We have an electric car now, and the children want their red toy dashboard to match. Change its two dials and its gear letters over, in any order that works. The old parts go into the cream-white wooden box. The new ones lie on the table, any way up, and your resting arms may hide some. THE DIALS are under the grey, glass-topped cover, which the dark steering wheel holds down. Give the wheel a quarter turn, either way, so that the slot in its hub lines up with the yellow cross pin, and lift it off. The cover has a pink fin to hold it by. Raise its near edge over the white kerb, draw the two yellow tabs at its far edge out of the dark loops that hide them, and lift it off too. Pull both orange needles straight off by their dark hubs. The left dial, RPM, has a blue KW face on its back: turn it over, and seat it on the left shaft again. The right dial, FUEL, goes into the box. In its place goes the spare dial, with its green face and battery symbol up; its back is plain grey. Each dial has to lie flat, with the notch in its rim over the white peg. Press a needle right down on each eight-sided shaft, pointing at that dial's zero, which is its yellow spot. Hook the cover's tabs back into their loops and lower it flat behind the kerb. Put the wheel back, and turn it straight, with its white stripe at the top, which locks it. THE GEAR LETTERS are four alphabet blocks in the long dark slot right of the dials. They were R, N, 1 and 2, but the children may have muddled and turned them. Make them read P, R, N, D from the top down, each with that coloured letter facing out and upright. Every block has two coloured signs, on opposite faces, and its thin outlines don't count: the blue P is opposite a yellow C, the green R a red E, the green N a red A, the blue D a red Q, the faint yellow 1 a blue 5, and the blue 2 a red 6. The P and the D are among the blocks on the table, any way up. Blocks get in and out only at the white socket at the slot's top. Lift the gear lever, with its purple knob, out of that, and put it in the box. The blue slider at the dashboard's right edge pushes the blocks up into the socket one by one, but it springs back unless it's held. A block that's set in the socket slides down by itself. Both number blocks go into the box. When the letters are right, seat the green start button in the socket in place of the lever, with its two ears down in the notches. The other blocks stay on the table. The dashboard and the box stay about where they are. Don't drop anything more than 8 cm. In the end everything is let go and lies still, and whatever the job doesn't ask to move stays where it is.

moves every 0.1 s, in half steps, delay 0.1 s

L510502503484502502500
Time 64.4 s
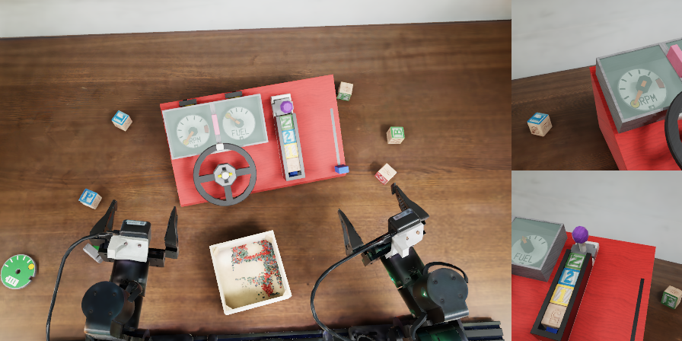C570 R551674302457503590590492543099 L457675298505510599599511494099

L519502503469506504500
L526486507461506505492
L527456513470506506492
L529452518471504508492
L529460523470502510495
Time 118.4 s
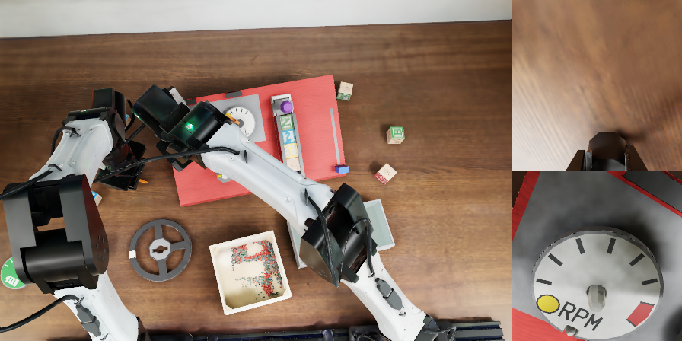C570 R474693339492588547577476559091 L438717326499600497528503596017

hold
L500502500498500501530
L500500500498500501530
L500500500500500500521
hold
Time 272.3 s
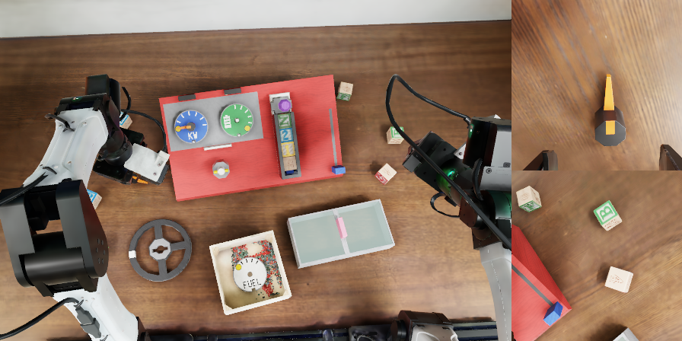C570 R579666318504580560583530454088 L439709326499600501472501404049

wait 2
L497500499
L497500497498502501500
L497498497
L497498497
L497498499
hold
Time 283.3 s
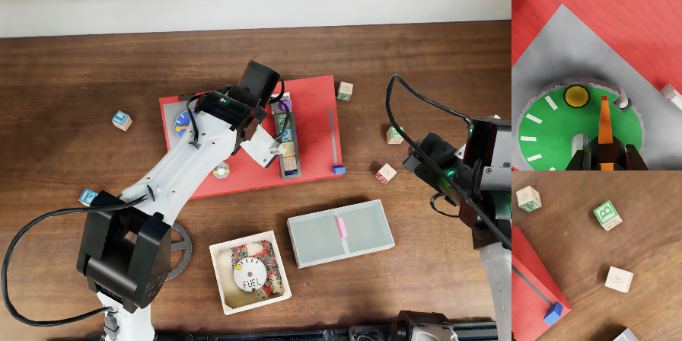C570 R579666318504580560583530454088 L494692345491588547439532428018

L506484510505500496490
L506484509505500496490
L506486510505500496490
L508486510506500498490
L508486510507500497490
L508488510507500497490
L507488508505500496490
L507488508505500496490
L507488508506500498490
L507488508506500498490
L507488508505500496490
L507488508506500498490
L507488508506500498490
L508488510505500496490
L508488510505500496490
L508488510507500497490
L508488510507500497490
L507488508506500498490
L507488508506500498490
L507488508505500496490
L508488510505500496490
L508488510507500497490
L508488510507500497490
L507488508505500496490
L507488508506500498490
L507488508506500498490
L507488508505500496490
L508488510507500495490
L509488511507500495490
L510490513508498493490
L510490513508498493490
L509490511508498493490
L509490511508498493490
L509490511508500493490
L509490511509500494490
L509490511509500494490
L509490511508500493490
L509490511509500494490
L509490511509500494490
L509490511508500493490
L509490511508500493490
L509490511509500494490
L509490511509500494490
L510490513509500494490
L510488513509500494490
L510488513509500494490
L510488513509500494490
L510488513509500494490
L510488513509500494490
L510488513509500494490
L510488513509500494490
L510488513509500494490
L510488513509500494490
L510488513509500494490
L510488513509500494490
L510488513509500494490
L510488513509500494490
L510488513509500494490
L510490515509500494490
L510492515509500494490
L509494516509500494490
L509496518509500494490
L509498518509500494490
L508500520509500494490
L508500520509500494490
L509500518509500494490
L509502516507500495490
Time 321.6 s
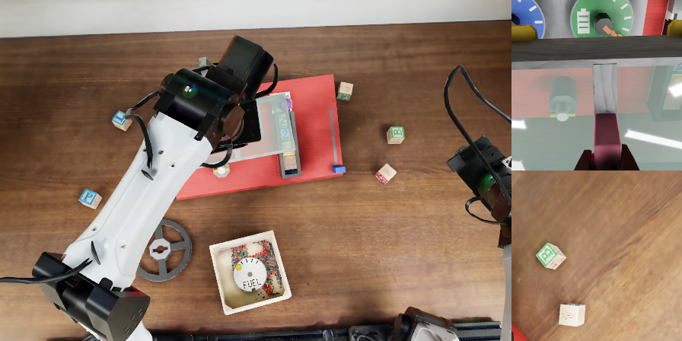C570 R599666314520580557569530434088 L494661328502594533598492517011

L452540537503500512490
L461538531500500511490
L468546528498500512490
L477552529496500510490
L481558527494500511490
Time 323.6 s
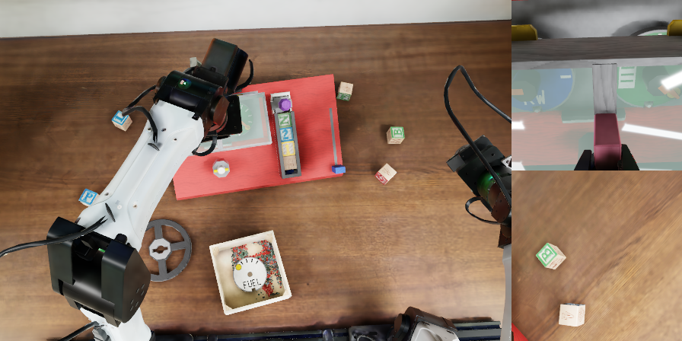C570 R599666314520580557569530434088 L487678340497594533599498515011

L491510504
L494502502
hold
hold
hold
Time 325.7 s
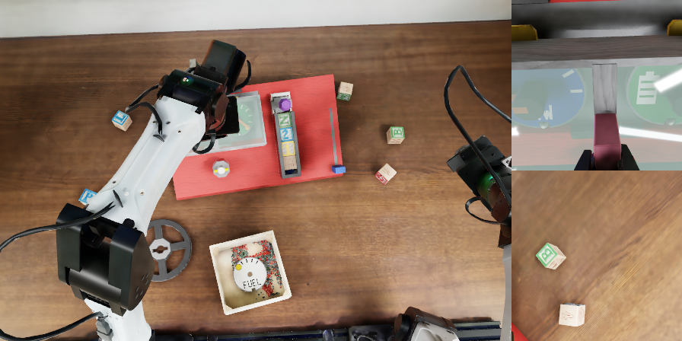C570 R599666314520580557569530434088 L484683342493595531599502516011

L501492502
L500496500
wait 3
L502500499
L501502502
L502506504497500499490
L500508504
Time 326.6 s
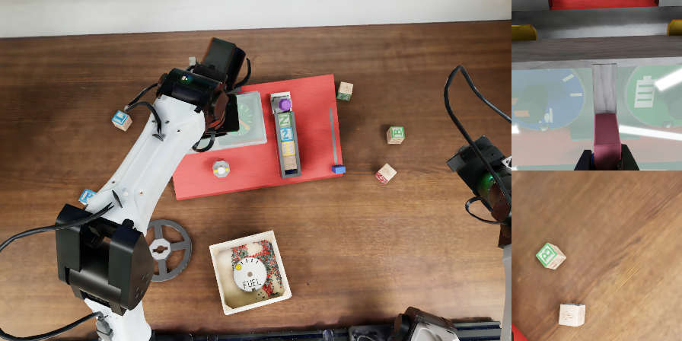C570 R599666314520580557569530434088 L484682343494595532599501516011

L502508504
L503506501
L504504500
L504504500
L504504498
L504504498
L502504499
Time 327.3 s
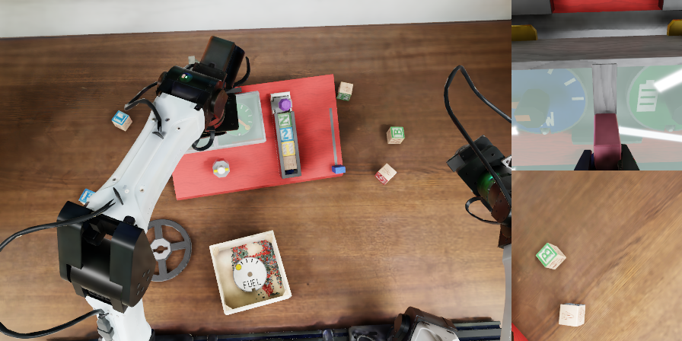C570 R599666314520580557569530434088 L484683344494595531599501516011

L502504499
hold
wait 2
L501504502
L500506504
L500510504
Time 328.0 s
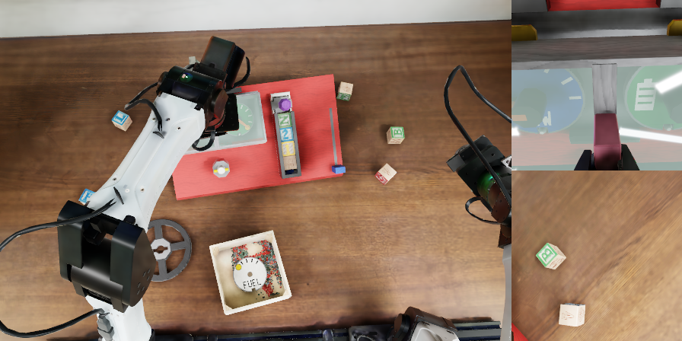C570 R599666314520580557569530434088 L484683343494595531599501516011

L499510507
L499508509
L499510507
L500508504
L500504504
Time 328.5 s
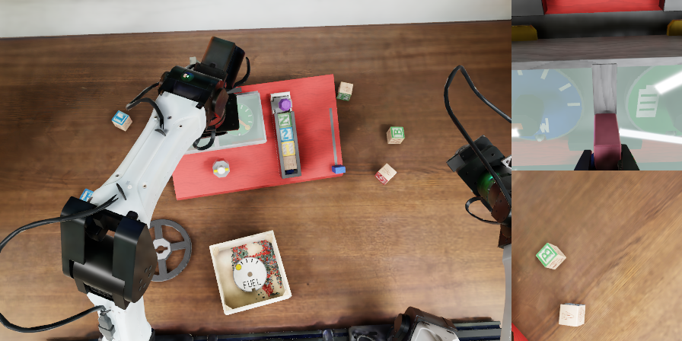C570 R599666314520580557569530434088 L484685344494595530599501516011

L499504503
L499502503
hold
hold
hold
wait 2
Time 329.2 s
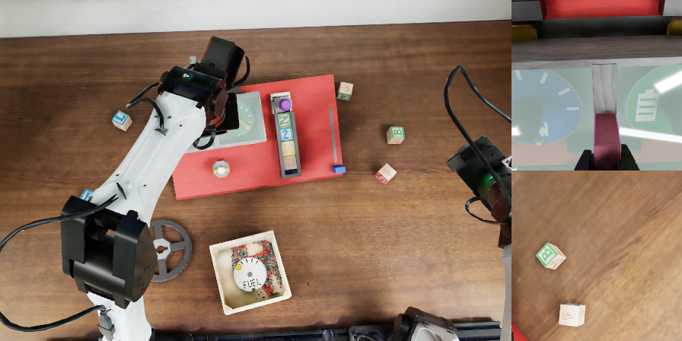C570 R599666314520580557569530434088 L484685345494595531599501516011

L499504498
L499504498
L499504498
L498504496
L498504496
L498502501
L497500503
L498498505
L499494507
L498490512
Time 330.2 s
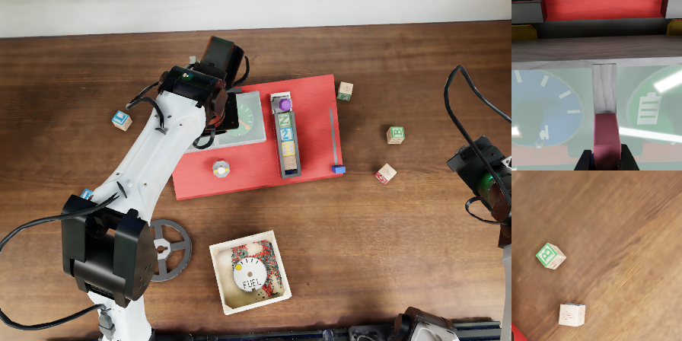C570 R599666314520580557569530434088 L484685345494595531599501516011

L497490514
L498488516
L497488519
L497488519
L497490514
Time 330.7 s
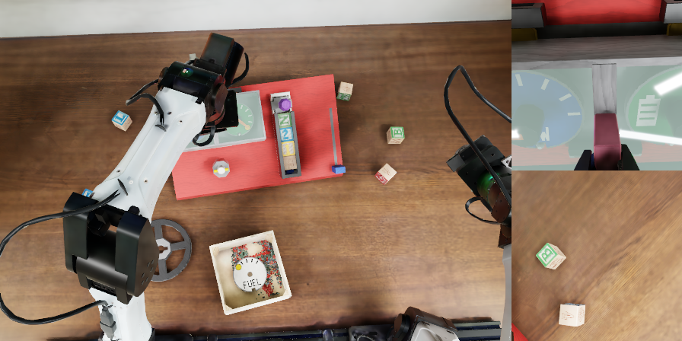C570 R599666314520580557569530434088 L484684346494595530599501516011

L498492512
L498492512
L498492512
L498492512
L498492512
L499494507
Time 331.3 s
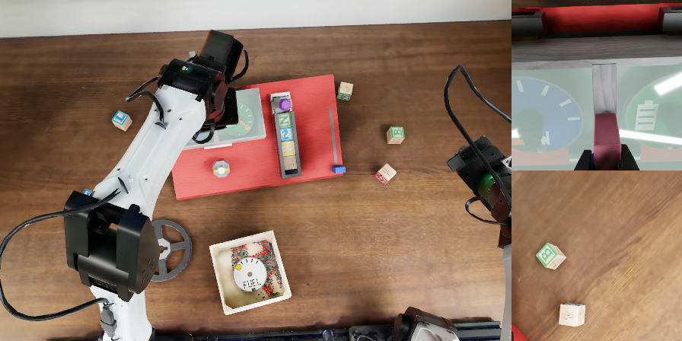C570 R599666314520580557569530434088 L484684347494595530599501516011

L497496503
hold
hold
L500502500509500501490
L500508500516500502490
L498512496521500504490
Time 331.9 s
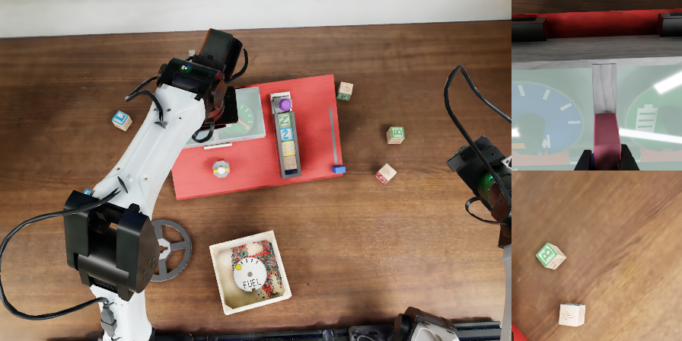C570 R599666314520580557569530434088 L484684347495595531599500516011

L498514496525500507490
L498516496525498509490
L500516494523498510490
L498510494516498507490
L498508494509498505490
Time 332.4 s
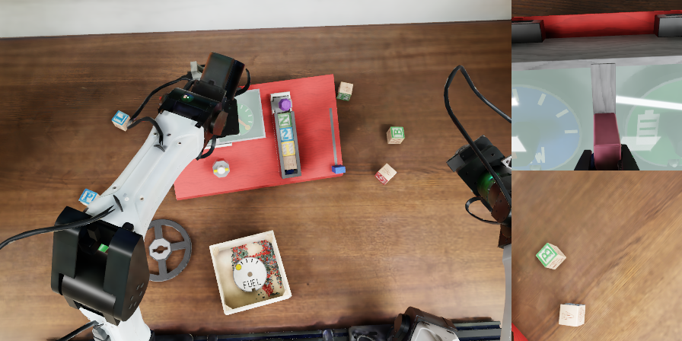C570 R599666314520580557569530434088 L484686347493589545599500515011

L498504494506498504490
L498504494504498505490
L498504494504498505490
L498504496504498505490
L498504496504498505490
L498504494504498505490
L498504494504498505490
L498504494504498505490
L498504496504498505490
L498504494504498505490
L498504494504498505490
L498504496504498505528
L498504496504498505528
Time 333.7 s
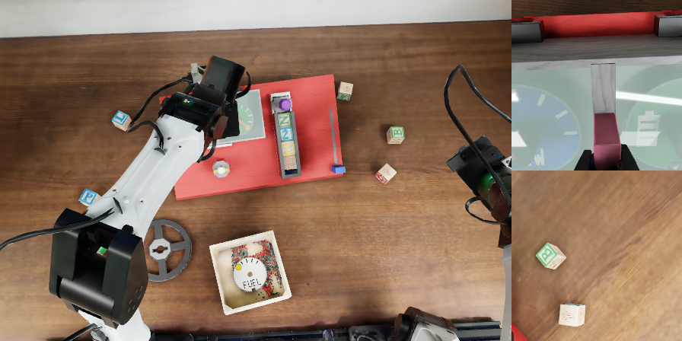C570 R599666314520580557569530434088 L484686347493588547599500515015

L496506491502498506519
L498514479495500504500
L500508485
L502502488
L503500490
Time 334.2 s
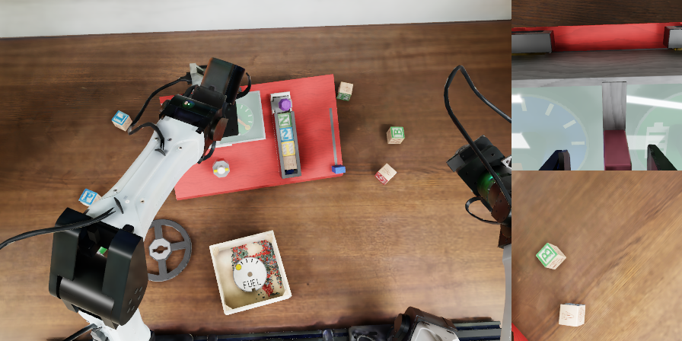C570 R599666314520580557569530434088 L483687348490587549599502516037

L503500492
L507482484
L507464475
L493456457498492494500
L476452447496484491500
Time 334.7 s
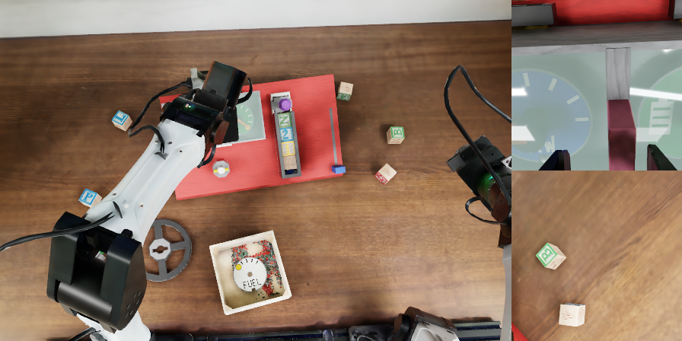C570 R599666314520580557569530434088 L483687344489589545599504516037

L477464460498484490500
L470490458495480487511
L462512449488476486511
L453520443482472483505
L454518445485468480507
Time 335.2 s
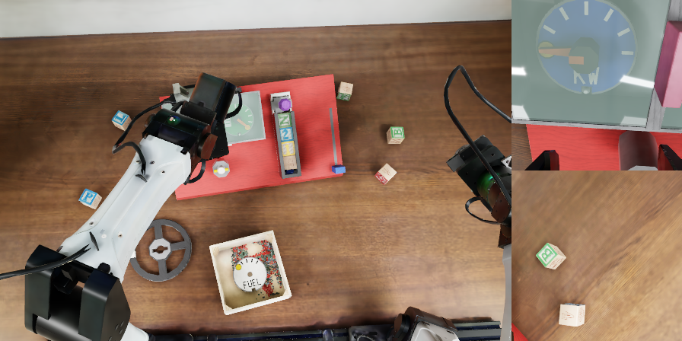C570 R599666314520580557569530434088 L477684332487591538596502526047

L458520444486466477507
L464520443485470480500
L468522442485468480507
L469526439485466480507
L470524443485468480500
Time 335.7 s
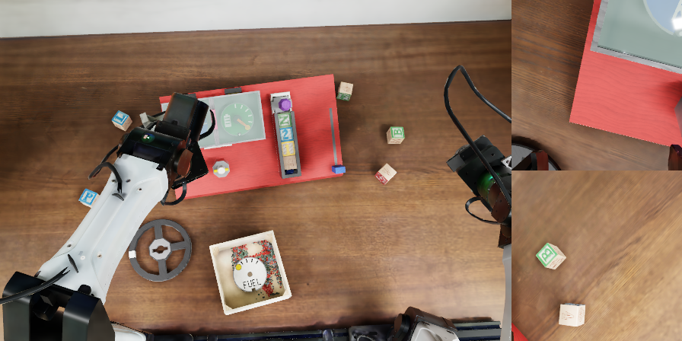C570 R599666314520580557569530434088 L468689320488596526589499545059

L471526440485466480506
L474528437484466481506
L480526441484468481500
L483528442485466480507
L483532438485464480507
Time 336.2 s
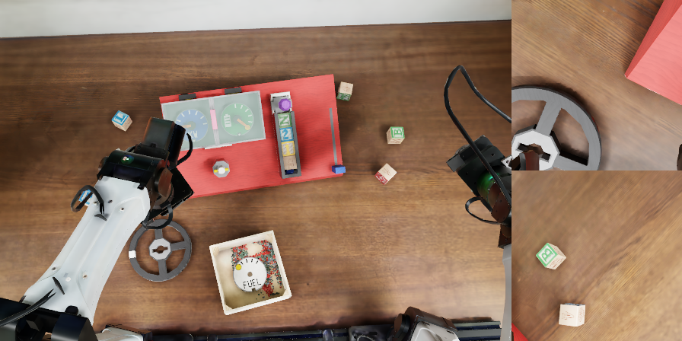C570 R599666314520580557569530434088 L461695306490599513578500562067

L487528441486468482500
L490528444487468484500
L495528450487470484500
L496526454488472486500
L498522464490476487500
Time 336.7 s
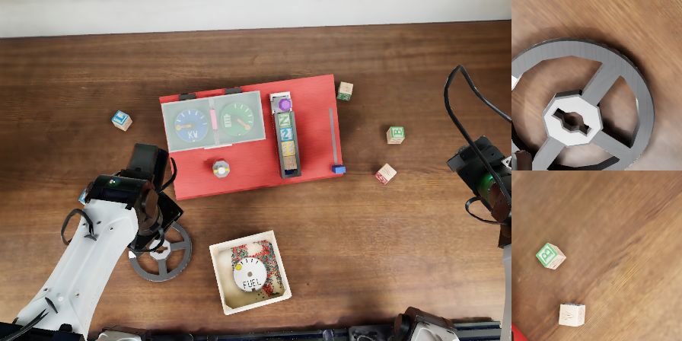C570 R599666314520580557569530434088 L456702294494600502566502576072

L501520476493480488500
L503520486495484489500
L503518492498488490500
L504516498499490492500
L504514498499492492500
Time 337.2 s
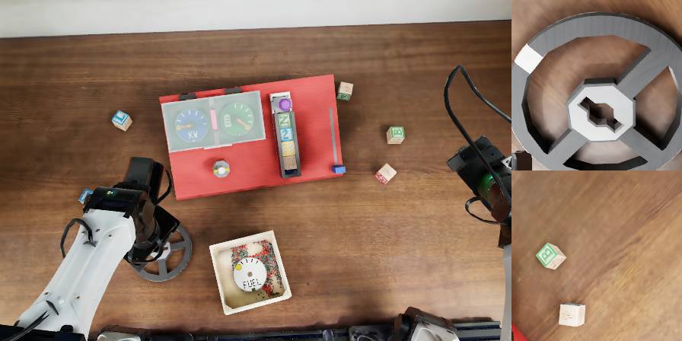C570 R599666314520580557569530434088 L455707288497600497559504581072

L504514498499492492500
L503516497499492492500
L504514500499492492500
L505508502499492492500
L504504505500494494500
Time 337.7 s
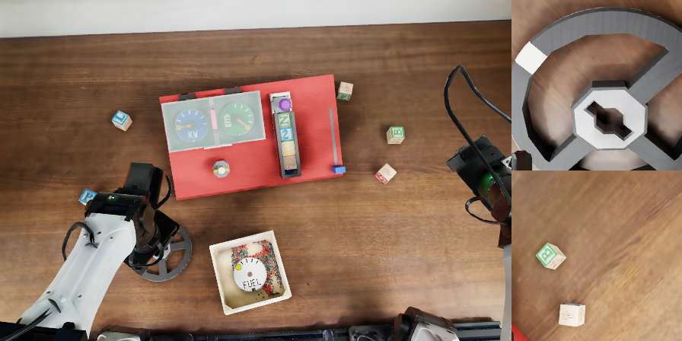C570 R599666314520580557569530434088 L455709287498600497557504582072

L504502505500494494500
L504502505500494494500
L504502505500496494500
L504502505500496494500
L504502505500496494500
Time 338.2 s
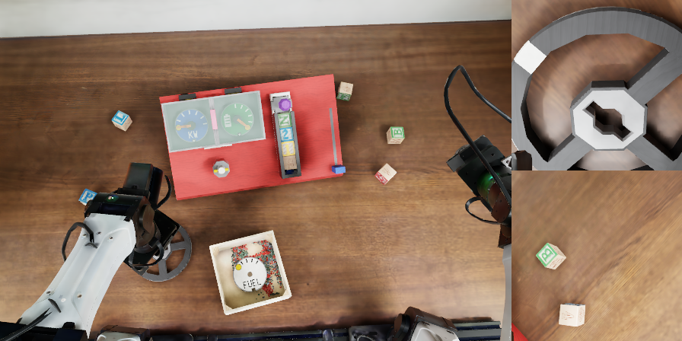C570 R599666314520580557569530434088 L455709287498600497556504583072

L503502503
hold
hold
hold
hold
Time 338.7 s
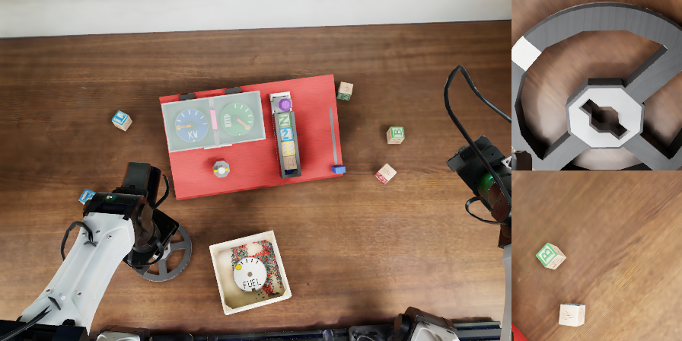C570 R599666314520580557569530434088 L456710287501600496555503583072

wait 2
L499506503
L501514502
L499522498
L500528489498500501500
L498530486
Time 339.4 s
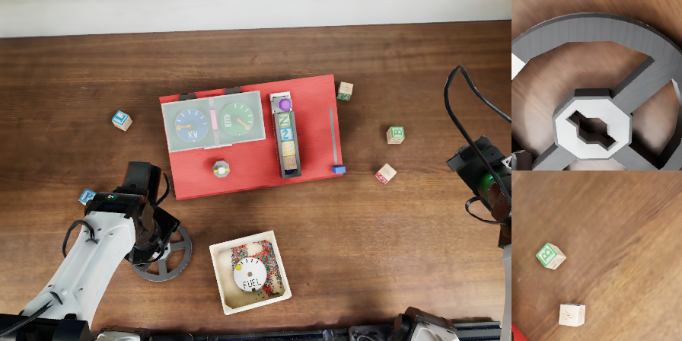C570 R599666314520580557569530434088 L456712289501600499555500584072

L498528486
L499522487497502499500
L499520487
L500518489
L500520489
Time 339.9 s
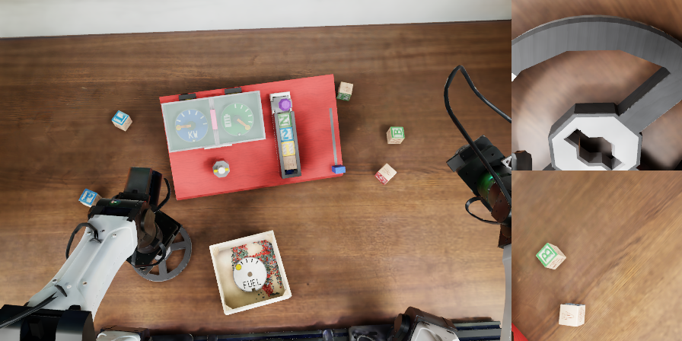C570 R599666314520580557569530434088 L456716289502600500554499584072

L500520489
L499520487
L499514487
L499510487
L500506489
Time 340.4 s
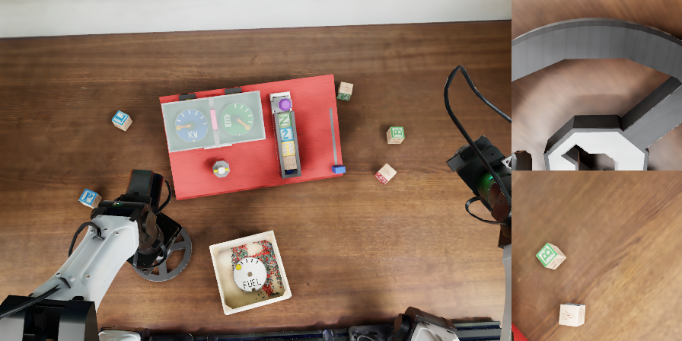C570 R599666314520580557569530434088 L456718289502600499554500584072

L500506489
L500506489
L500506489
L501504491
L500502496
hold
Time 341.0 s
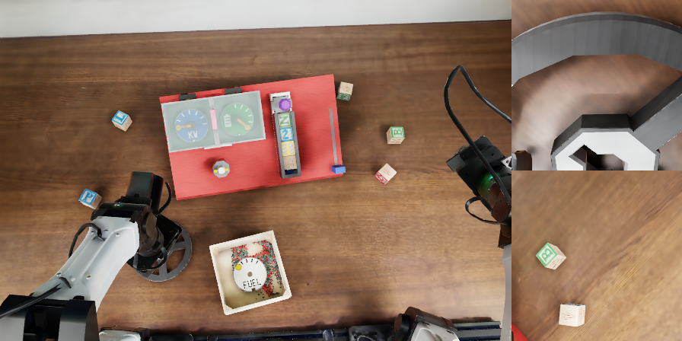C570 R599666314520580557569530434088 L456719287502600498555501584072

hold
hold
L500500500500500500460
L500500500500500500460
L500500500500500500460
